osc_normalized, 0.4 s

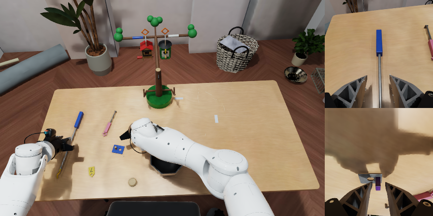R 540 133 22, 50 29 -82, -49 87 0, 19. L 483 411 51, 71 -10 -69, -14 -99 0, 31. Camera 5 -15 974, 57 1 -82, 1 -100 -1

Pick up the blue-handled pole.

[-0.038, -0.017, 0.118, -0.003, -0.002, 0.000, 0.50, 0.030, -0.012, -0.110, 0.003, 0.013, 0.012, 0.24]
